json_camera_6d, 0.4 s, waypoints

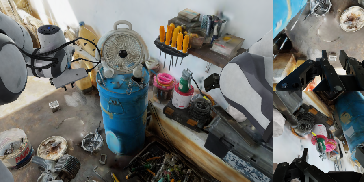R 279 -5 630, -7 31 95, -100 0 -7, 88. L -330 -23 908, -10 54 84, -84 41 -37, 29. Camera 1150, 2 -74 -67
{"right": {"position": [0.279, -0.005, 0.630], "rotation": [0.028, 0.949, -0.313, -0.997, 0.005, -0.073], "gripper": 0.088}, "left": {"position": [-0.330, -0.023, 0.908], "rotation": [0.540, 0.738, -0.404, -0.835, 0.411, -0.365], "gripper": 0.029}}

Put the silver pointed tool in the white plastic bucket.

{"right": {"position": [0.279, -0.005, 0.630], "rotation": [0.028, 0.949, -0.313, -0.997, 0.005, -0.073], "gripper": 0.088}, "left": {"position": [-0.162, -0.077, 0.888], "rotation": [0.394, 0.771, -0.501, -0.911, 0.257, -0.322], "gripper": 0.022}}
